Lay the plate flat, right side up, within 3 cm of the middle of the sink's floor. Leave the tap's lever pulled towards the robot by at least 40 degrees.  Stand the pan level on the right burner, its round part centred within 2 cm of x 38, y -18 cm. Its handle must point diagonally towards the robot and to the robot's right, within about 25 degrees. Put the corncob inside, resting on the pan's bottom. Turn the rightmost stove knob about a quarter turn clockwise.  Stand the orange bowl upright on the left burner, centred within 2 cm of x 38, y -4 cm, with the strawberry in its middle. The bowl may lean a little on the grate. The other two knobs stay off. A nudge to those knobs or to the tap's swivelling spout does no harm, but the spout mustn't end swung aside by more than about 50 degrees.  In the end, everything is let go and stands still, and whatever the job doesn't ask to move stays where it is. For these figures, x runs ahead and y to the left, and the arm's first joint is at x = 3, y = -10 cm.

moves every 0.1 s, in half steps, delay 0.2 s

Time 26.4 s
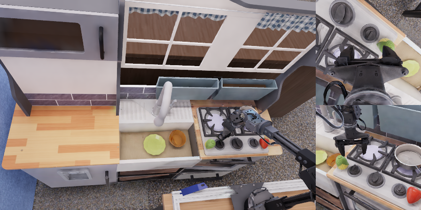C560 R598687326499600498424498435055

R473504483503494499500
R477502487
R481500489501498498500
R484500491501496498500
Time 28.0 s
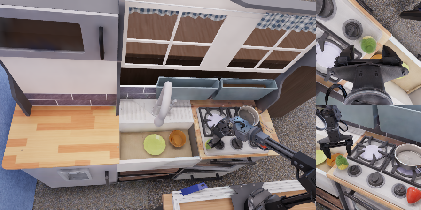C560 R589689320500600500429500429055

R501532498
R502542497
R503544495
R502536497
R502528497
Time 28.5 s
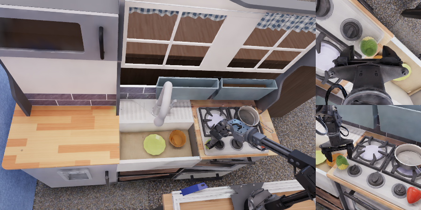C560 R588694320499600501429501429055

R502516497498500499460
R502508497498500499460
R501502498500500500460
R500502500500500500466
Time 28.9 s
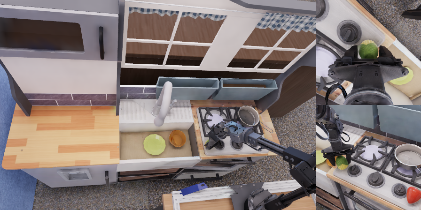C560 R589699320500600501429500429039

R501502498500500500467
R500502500500500500467
R499452502
R498402503
R498422503
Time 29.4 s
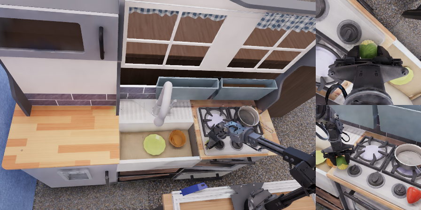C560 R589698320500600500429500429034

R495462511509500504490
R499490502
R497494501
R499494502
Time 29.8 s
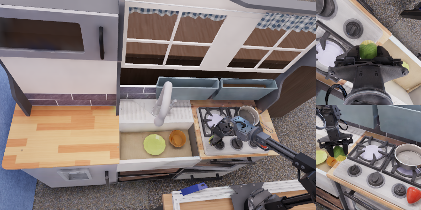C560 R589688320500600501429501429034

R499494502
R500496500
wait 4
R523490516500490500490
R546480532500482500490
R558476543500482500490
R565486547499484502490
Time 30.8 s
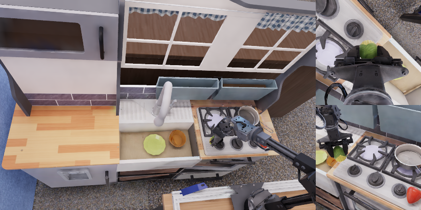C560 R590687321501600500434501425034

R566498546499482502490
R558504540497486501490
R558506540497486501490
R561504542497482501490
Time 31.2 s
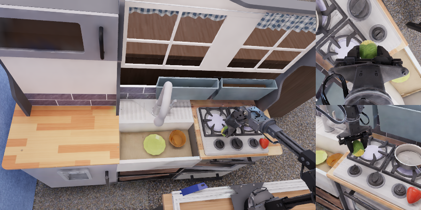C560 R602683329501600502446502416034

R559504541497484501490
R558504540499484502490
R561504542499482502490
R559504538499484502490
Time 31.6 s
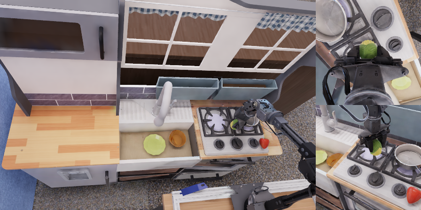C560 R613683337501600501459502409034

R559506541499484502490
R561506542496482502490
R559506538496484502490
R548520533499490502490
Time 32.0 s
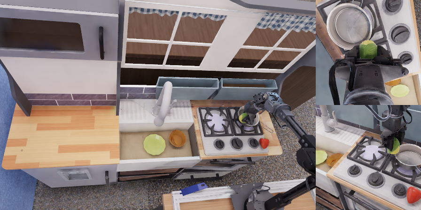C560 R625683345502600501474502403034

R537532528502492501490
R528534522502494501490
R517532514
R508530506
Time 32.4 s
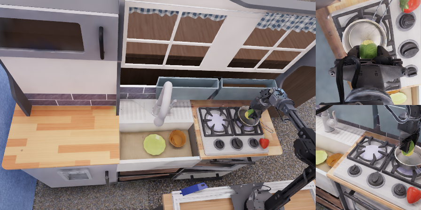C560 R633686350502600499483500402034

R503528499499500502490
R503526499
R503524499
R501524498
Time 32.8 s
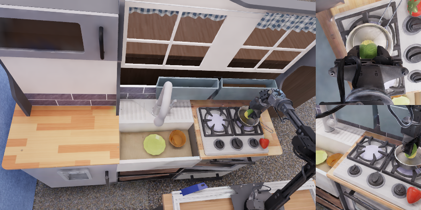C560 R634689352502600501483501402034

R503520499
R503520499
R503518499
R503516499
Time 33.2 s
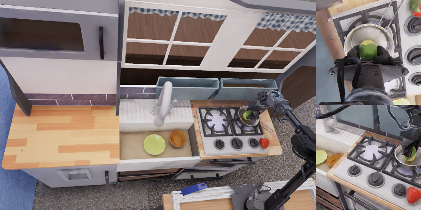C560 R634691352502600501483501401034

R502512501
R502512501499500502514
R503510499499500502512
R502508501501500503510
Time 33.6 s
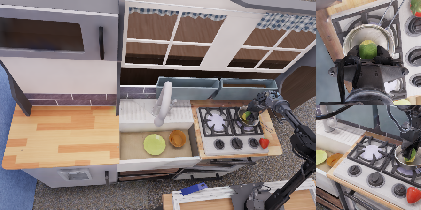C560 R634693352502600501483501401034

R502508501
R502508501
R503508499
R502504501
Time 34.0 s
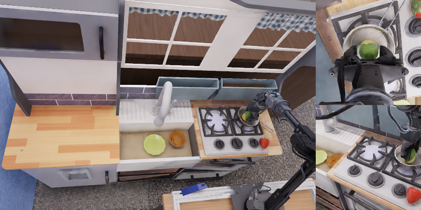C560 R634693352502600500484501401045

hold
hold
hold
hold
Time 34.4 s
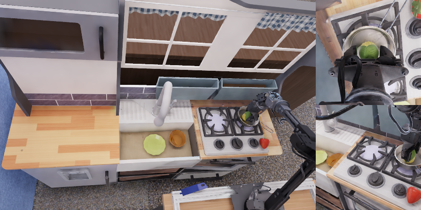C560 R635694352502600500484500401045

R500450500
R501400503
R470422501508498498511
R441458505520496499511
R426488498517494500507
R436496497510492500500
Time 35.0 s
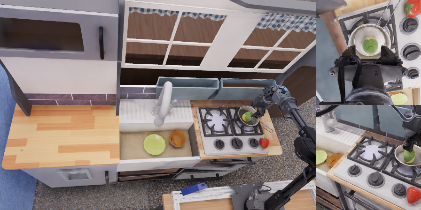C560 R634683352502600502483503401052

R439492497512494501500
R432492497516494499500
R426490495516494499500
R417490496517490500500
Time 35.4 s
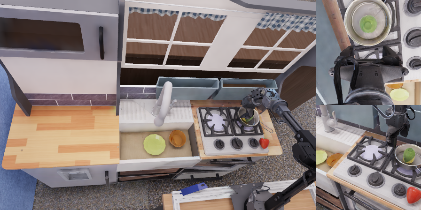C560 R621684352502599511486511402056

R423492495518490498500
R423492495517490497500
R421494494516490499500
R421496494516490499500
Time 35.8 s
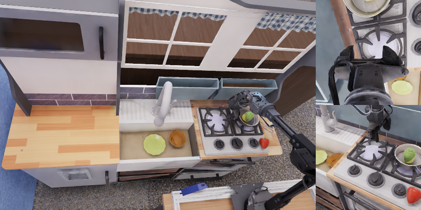C560 R606683351500598521490521403056

R424498494514490497500
R423494495516490499500
R421492499518490498500
R421490499518490498500
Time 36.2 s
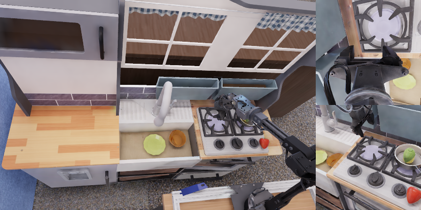C560 R591683351499595531494531405056

R448496498510492500500
R446496497510492500500
R433496498516494499500
R423496498517492500500
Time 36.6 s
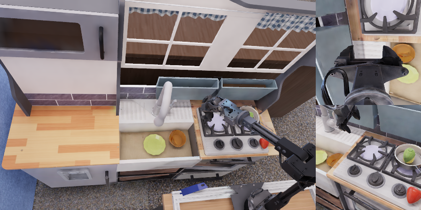C560 R579682350498592539499539408056

R415498492516490499500
R418498492515490496500
R422498492514490497500
R434502500511492498500
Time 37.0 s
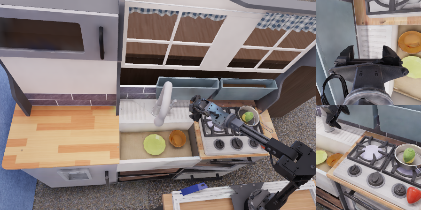C560 R566682350497587549502549413056

R449504511511496498500
R461506514508498498500
R469504510506496499500
R477500508
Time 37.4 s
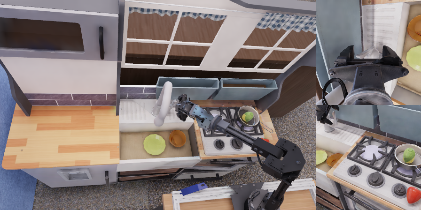C560 R554682351495583556505556417056

R488504506
R495510507
R500512507
R502510508503502499500
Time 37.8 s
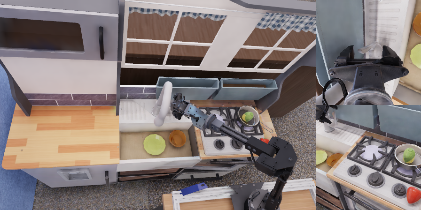C560 R550684353494582557507557418056

R500508510
R498508510
R497504508
R498498503
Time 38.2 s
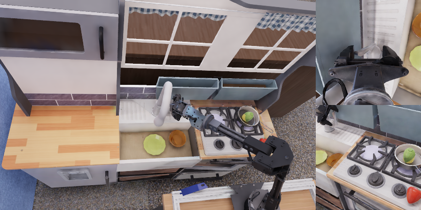C560 R550686353495582556507557418056

R499496502
R498496503
R498496503
R499496502
R499496502
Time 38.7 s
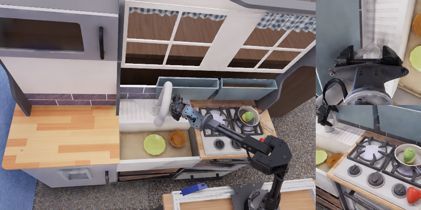C560 R550687354495582556507557418056

hold
hold
R498500472
R496502446500496500500
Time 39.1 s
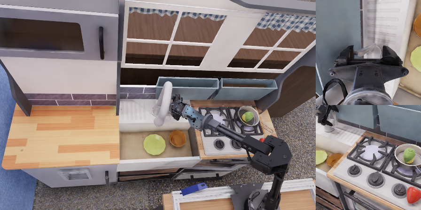C560 R550687354495582557507557418056

R503510439
R501512440
R501520450
R500520461
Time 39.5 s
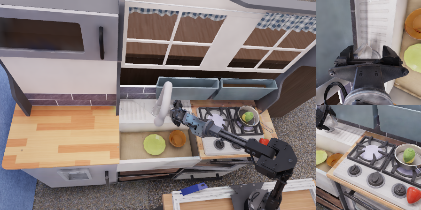C560 R551689347495582557506558419056

R502518470
R503492463
R506468456499500497500
R503470471
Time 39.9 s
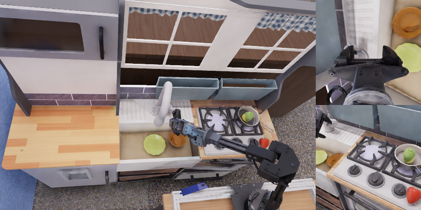C560 R551693340495582557507557418056

R502486487
R505498496
R505498496
R505498496
